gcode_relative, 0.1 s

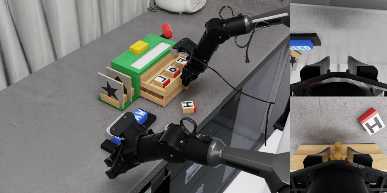R 329 -122 66, 33 1 -95, -4 100 0, 36. L 256 325 117, 74 6 -67, -8 100 0, 40. Camera -188 752 806, 49 -60 -63, -78 -63 0

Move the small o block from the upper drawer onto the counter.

T1 G91 G1 X-1.0 Y-0.1 Z1.4 A0.0 B0.0 C0.0 S35.6
T2 G91 G1 X0.0 Y0.0 Z0.0 A0.0 B0.0 C0.0 S40.5
